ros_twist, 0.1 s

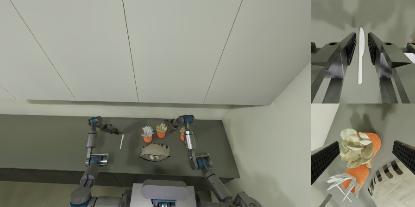R 651 -46 173, 35 24 -90, -69 -59 -42, 88. L 632 445 72, 24 -39 -89, 7 -91 41, 21. Camera -41 18 1283, 67 4 -74, 5 -100 -1

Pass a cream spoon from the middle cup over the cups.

right_twist: {linear: {x: 0.018, y: -0.008, z: -0.009}, angular: {x: 0.01, y: -0.02, z: -0.03}}
right_gripper: {position: 0.076}
left_twist: {linear: {x: 0.000, y: 0.000, z: 0.000}, angular: {x: 0.00, y: 0.00, z: 0.00}}
left_gripper: {position: 0.022}
